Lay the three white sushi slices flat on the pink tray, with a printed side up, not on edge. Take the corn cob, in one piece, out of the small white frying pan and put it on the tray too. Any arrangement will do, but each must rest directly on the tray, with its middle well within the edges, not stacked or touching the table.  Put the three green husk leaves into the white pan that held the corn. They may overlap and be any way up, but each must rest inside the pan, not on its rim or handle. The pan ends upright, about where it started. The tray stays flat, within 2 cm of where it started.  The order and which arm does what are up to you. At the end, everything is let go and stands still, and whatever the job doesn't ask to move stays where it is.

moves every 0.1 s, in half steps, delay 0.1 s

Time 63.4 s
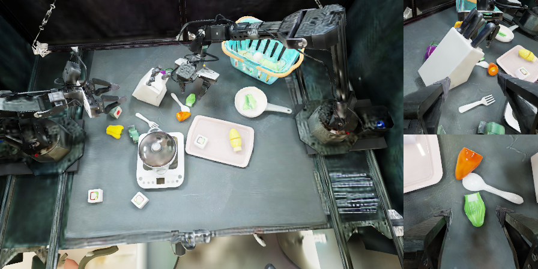C569 R491695363475585453412501548058 L438667352584534542552469420063

R509518493
R509518491
R509520491
R509520489
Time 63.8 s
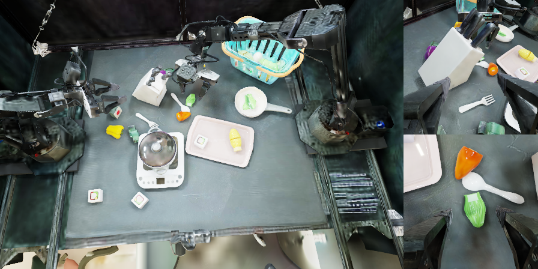C569 R491696363474585453412500548058 L438667352584534542552469420063

R507520491
R507522491
R507526491
R509528489
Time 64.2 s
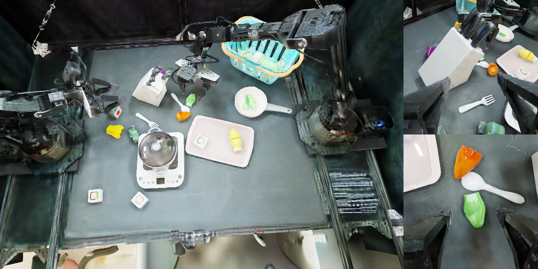C569 R490696364473585454412499548058 L438667352584534542552469420063

R509530489
R511530487496498496500
R511532487496498494500
R511534489496498494500
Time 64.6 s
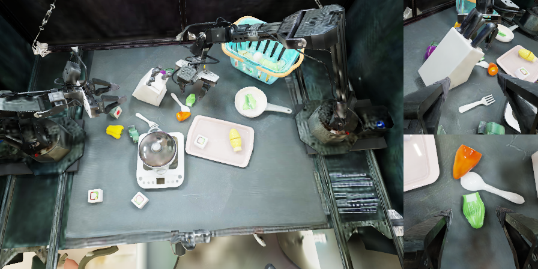C569 R490697363473584454413499549058 L438667352584534542552469420063

R511534489498498494500
R509534489
R509530489
R511532485496498494500
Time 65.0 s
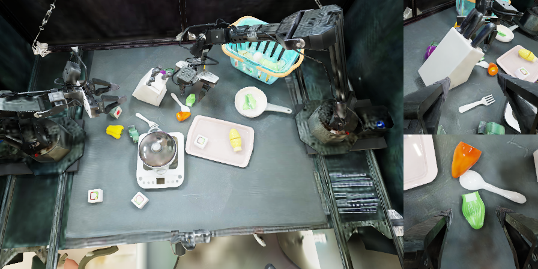C569 R490699364473585454413499549058 L438667352584534542552469420063

R513532485496496494500
R515534485496496494500
R513532485496496494500
R513534485496498494500
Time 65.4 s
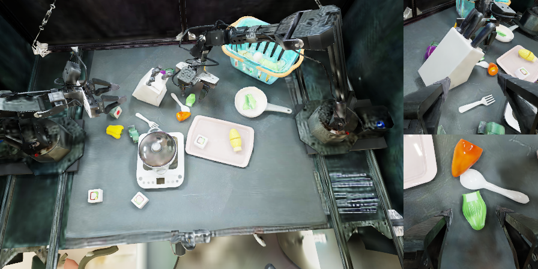C569 R491700364474585454413500549058 L438667352584534542552469420063

R513532485496498494500
R513532485496498494500
R515534485497496492500
R515532485497496492500
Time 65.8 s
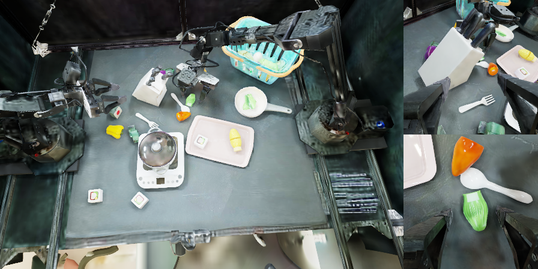C569 R491702363474585453413501549058 L438667352584534542552469420063

R515532485497496492500
R500500500500500500500
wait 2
R500502496
R506514495498500496460
R513526491496500494460
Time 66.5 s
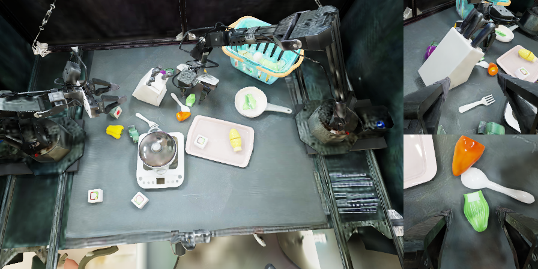C569 R491702363474584453413501549046 L438667352584534542552469420063

R511526493496500494463
R511524493498500494478
R511524493498498494478
R513524493498498494478
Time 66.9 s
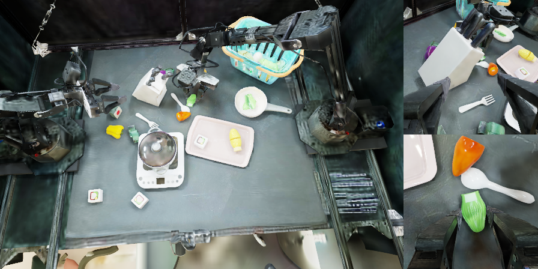C569 R491702363474584453413501550032 L438667352584534542552469420063

R513524493498498494490
R511524493
R511524493
R511524493
R511524493
R511524493
R510524495
R511524493
R508484499500500498490
R504444504502500502490
R540416497508496499490
R575394492516492495490
R619410490523490492490
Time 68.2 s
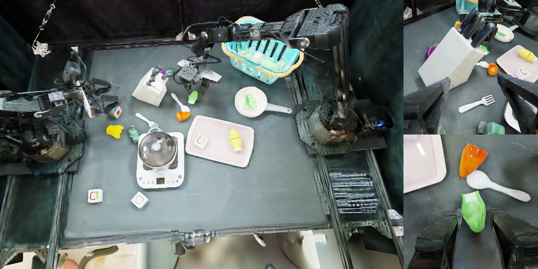C569 R496691363476586456412501548032 L438667352584534542552469420063

R645432488527488490490
R660456487529488486490
R666476487529490484490
R664504485528490482490
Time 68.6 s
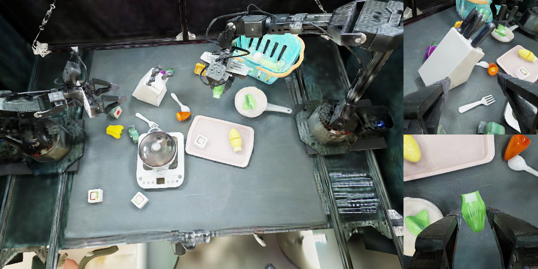C569 R518681360484593468409499542032 L438667352584534542552469420063

R656522480528488482490
R621550488519490485490
R589566491513492489490
R553576492505496490490
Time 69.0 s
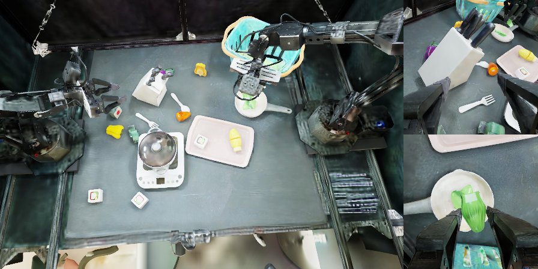C569 R543685358492598482407500537032 L438667352584534542552469420063

R531576492499498492490
R519568493497498492490
R517560493497500492490
R515542493496500494490
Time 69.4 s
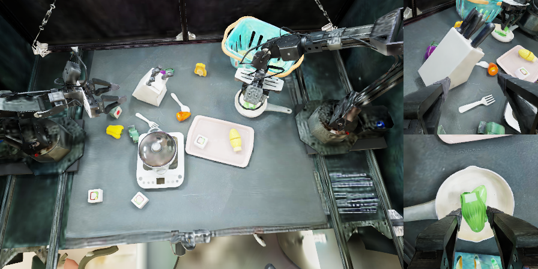C569 R545693358494598483407501537032 L438667352584534542552469420063

R515528493496498494490
R506510496500498498490
R500498500502498500490
hold
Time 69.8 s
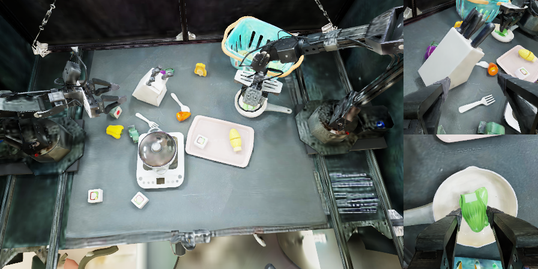C569 R545695358493598483407500537032 L438667352584534542552469420063

hold
R504506498
R504506498
R502504498
R502506496
R502506496
R502506496
R504506496
R502504496
R502506496
R502506496
R502504498
R504506496
R502506496
R502506496
R502504496
R502506496
R502506496
R502504498
R504506496
R502506496
R502506496
R502504496
R502506496
R502506496500498498521 L506494476490504505489
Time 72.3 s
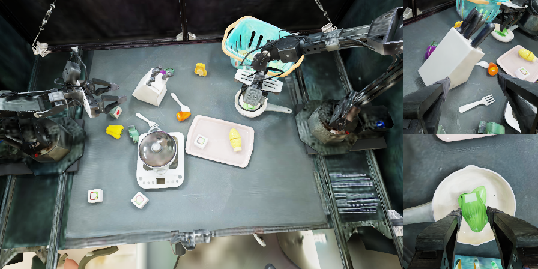C569 R545694358493598484407499537032 L438667352584534542552469420063

R502506496500498498521 L512488453479510512489
R502506498500498498517 L515488413464516527494
R502504496 L509492386451518538500
R507478489502508500500 L488510371460514553500
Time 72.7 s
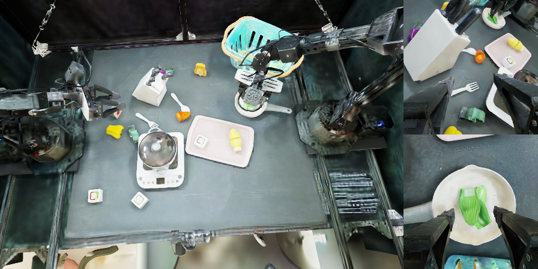C569 R545694358493598484407499537051 L440667339581553525551456426052

R507452483506518504500 L471522363473512560500
R524418470511536509500 L471532363481512565500
R543400459513548513500 L477534364479510566500
R545378469513558517500 L506538372490498555500
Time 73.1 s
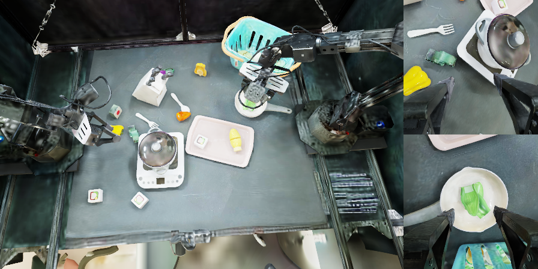C569 R547680355483598493418490557051 L435673313555583505562464430052

R535366487509562519500 L530538374503492542500
R523364516507566519500 L554540374509494533500
R509362537506566521500 L568540377510494529500
R498408550505560512500 L571538387510492527500
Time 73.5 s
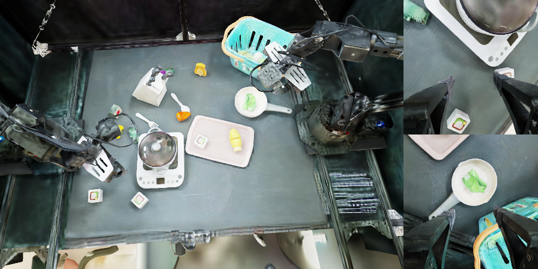C569 R552656355471595506450479584051 L442682291532594509573481434052

R491452559504556506500 L567538391510490529500
R491482541502532502500 L547530410510494523500
R494494520502512502500 L532524430509496515500
R495500508 L515512463507498509500
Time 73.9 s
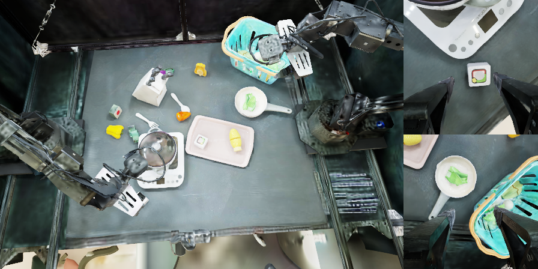C569 R552649361469594514471476593051 L451689274517597516577497436052

R494500505 L507502489
R494502505 L504494500
R494504505 L504490502
R494504505 L504488500
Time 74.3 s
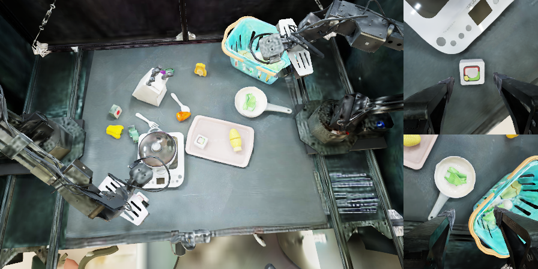C569 R552649361468594514471476593051 L451691273515597518577500436052

R494504505 L506488500
R494504505 L506488500
R494504505 L504488502
R496502506 L504488502
R498502504 L504486502
R498500504 L504488502
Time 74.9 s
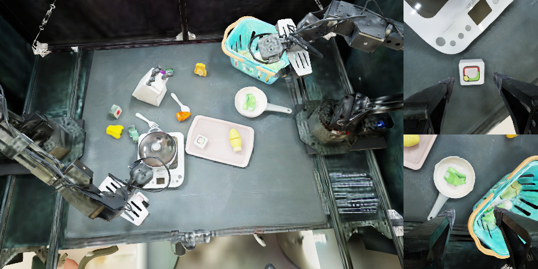C569 R552649361469594515471476593051 L452691273515597518577500436052

R498498504 L504488502
R498498504 L504488502
L504488502
L504486502
L504488502
L506488500
L506488500
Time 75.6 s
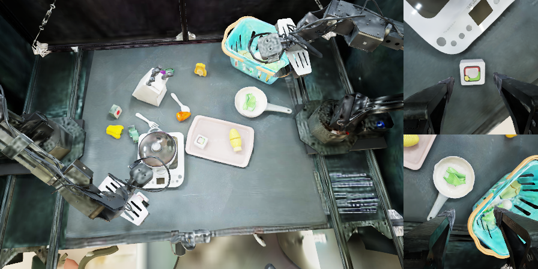C569 R552649362469594515472476593051 L451691273514597518577500436052

L504488500
L504488500
L504488500
L506488500
L506488500
L504490500
L504490498
L502490500
L504492500
L502494500
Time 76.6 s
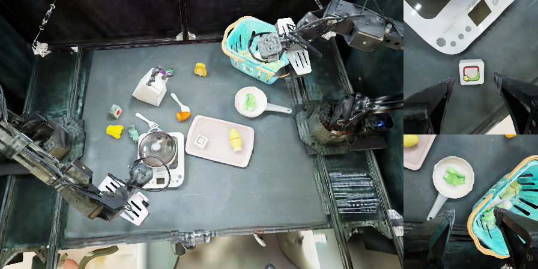C569 R551649362469594515472476593051 L452691273515597518577500436052

L502494500
L504494500
L497520508502500500500
L495546514
L491562515
L489566513
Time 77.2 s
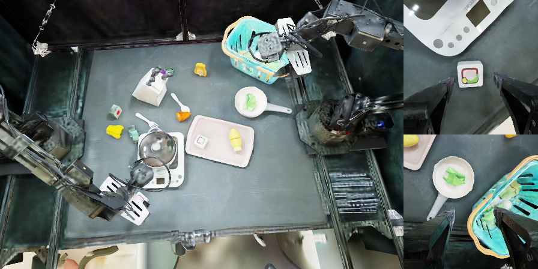C569 R551649362469594515472476593051 L452695273517597517577498436052

L489546513504500504500
L491526513504500504500
L493512507
L496504500500500502500
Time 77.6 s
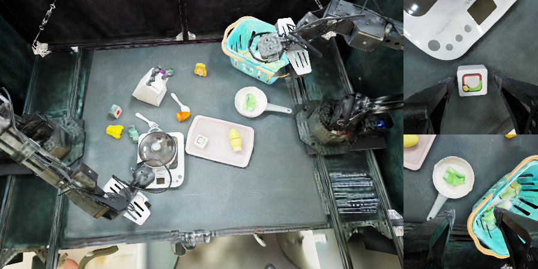C569 R551649362469594515472476593051 L452699273517597517577498436052

L496504500
L496502500
L498502502
L498502502
L498502502
L498502502
L498502502
L496502502
L498502502
L498504502
L498502502
L498502502
L498502502
L498502502
L498502502
L498502502
hold
L498502502
L498502502
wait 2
L498502502500500500472
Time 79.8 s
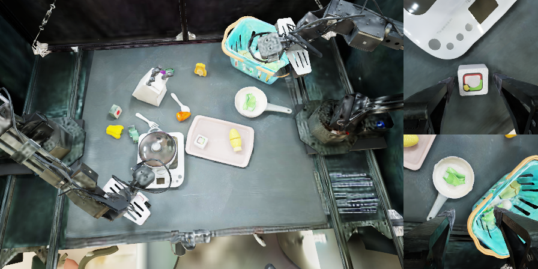C569 R551649362469594515472476593051 L452699273516597517577499436052

L498502502500500500472
L498502502500500500483
L500500502502500500487
L498500502502500500487
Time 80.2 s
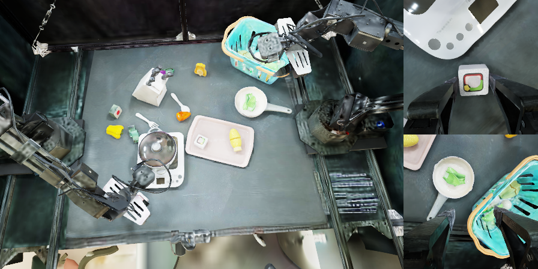C569 R551649362469594515472476593051 L452699273516597518577499436038

L498500502502500500487
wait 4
L496472498498500500490
L490442497498502498490
L490394505
L491360511496500498490
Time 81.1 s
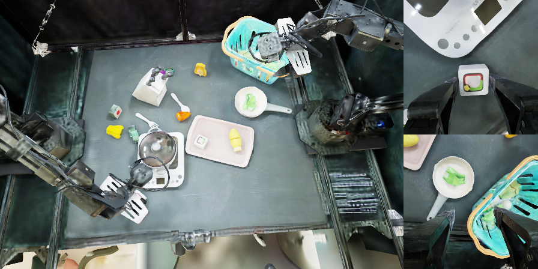C569 R551649362469594515472476593051 L450692275515597519577500436038

L532352521494506498490
L570360528494510498490
L617412540496512500490
L647456540496516500490
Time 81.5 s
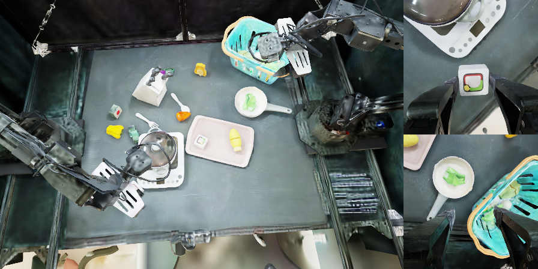C569 R551649362469594515472476593051 L458670279516597516572500430038

L661494545496518500490
L662506551496518500490
L657514565496518498490
L650518576496520496490
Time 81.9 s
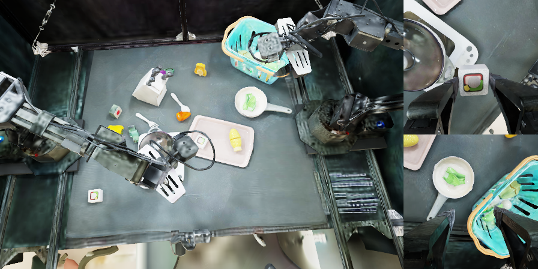C569 R551649362469594515472476593051 L485672288516598513562501421038

L639524589498522494490
L632530599499522492490
L618540600499522490490
L608546599499522490490
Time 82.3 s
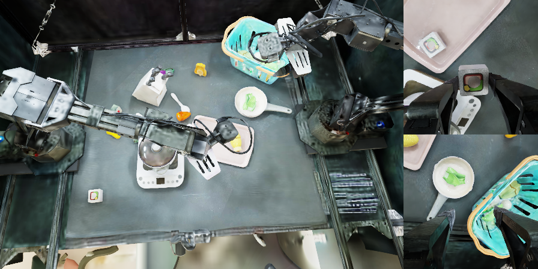C569 R551649362469594515472476593051 L506680305518598511549501413038

L576556576499514492490
L550560554498506494490
L528550530498502494490
L519540514500500494490
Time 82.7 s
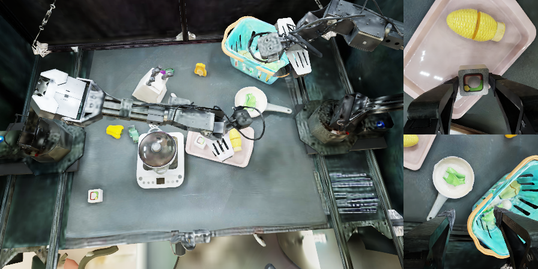C569 R551649362469594515472476593051 L514691316519598510544501410038

L511532507500500494490
L508532503
L506514496
L509500491498500496490
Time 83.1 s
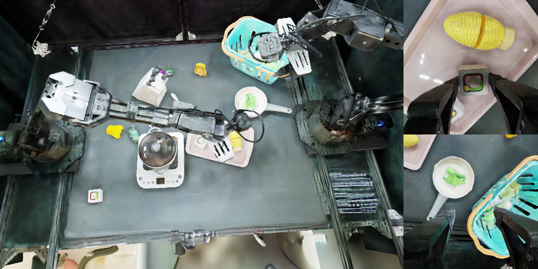C569 R551649362469594515472476593051 L515699317520597511544501410038

L509494493
L509494493
L509492493
L509492493
L508492495
L508494495
L506494495
L506492495
L508492495
L508492495
L506492495
L506492495
L506492495
L508492495
L506494495
L506492495
L506492495
L506492495
L506494495
L506492495
L506492495
L506492495
L506492495
L506492495
L506492496
L504494496498502498515
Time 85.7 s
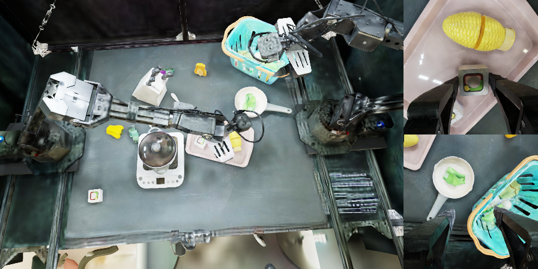C569 R551649362469594515472476593051 L516699317521597510544500410038

L504494498498502498515
L504494500500500498512
L502494502
L502494504
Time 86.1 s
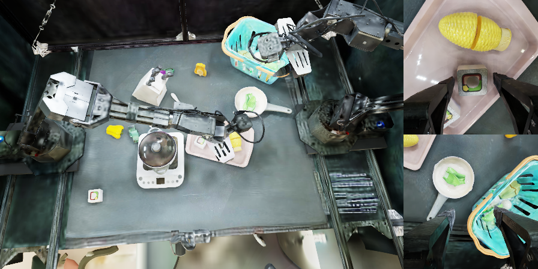C569 R551649362469594515472476593051 L516699316522597509544499410052

L502494504
L502494502
L502494502
L502494504
L502458498500502496500
L503422490500502494500
L470394470500504494500
